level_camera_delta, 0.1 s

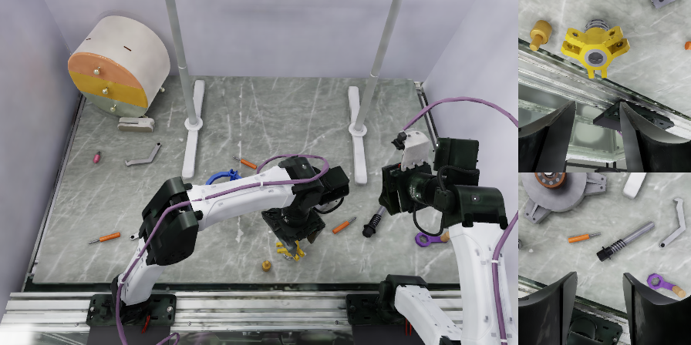R 322 730 380, -24 76 61, 93 0 37, 49. L 124 836 303, 2 100 0, 82 -1 57, 49. Camera 954, 3 86 51, 100 -4 0

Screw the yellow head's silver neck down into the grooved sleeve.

R501502499499501500501 L504510503500496504501
